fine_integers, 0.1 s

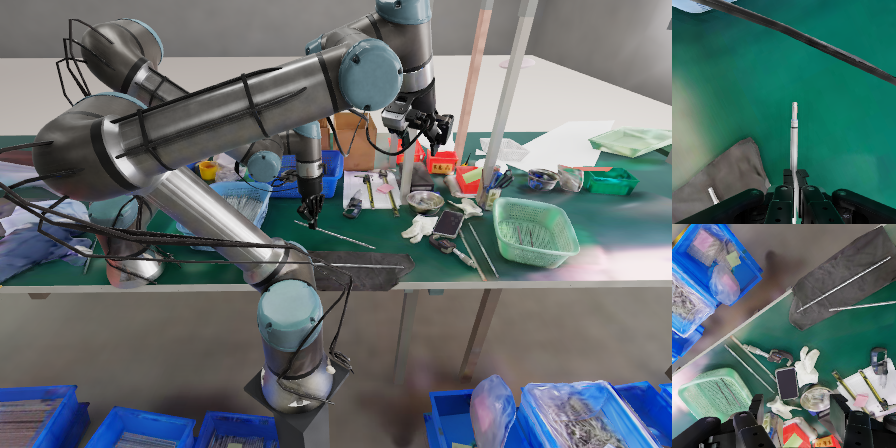R 375 -364 414, 48 1 -88, 0 100 1, 60. L 403 -36 75, -5 -7 -100, 99 14 -6, 5. Camera -325 -636 706, 68 48 -56, 57 -82 0
37478,-36369,41381,32,26398,137,5955,40258,-3627,7451,20530,23645,-1249,529

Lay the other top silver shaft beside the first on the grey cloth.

37480,-36363,41386,34,26397,136,5956,38897,-8964,5373,17690,26064,-1541,14
